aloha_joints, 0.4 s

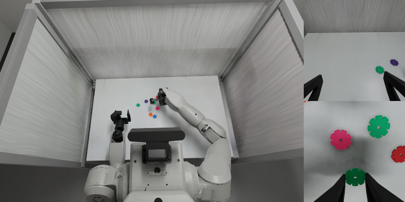R joints -35 -26 55 84 46 -33 85, 561 -63 43, 2 2 -100, 98 19 2, 29. L joints -30 3 2 -125 4 26 0, 452 242 163, 94 -1 -35, 0 -100 2, 89. Camera 39 8 1313, 39 1 -92, -1 -100 -2
[-0.522, 0.049, 0.036, -2.185, 0.072, 0.446, 0.008, 0.99, -0.603, -0.458, 0.965, 1.472, 0.797, -0.580, 1.486, 0.32]

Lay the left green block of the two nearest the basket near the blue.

[-0.522, 0.049, 0.036, -2.185, 0.072, 0.446, 0.008, 0.99, -0.505, -0.574, 1.026, 1.701, 0.807, -0.714, 1.491, 0.25]
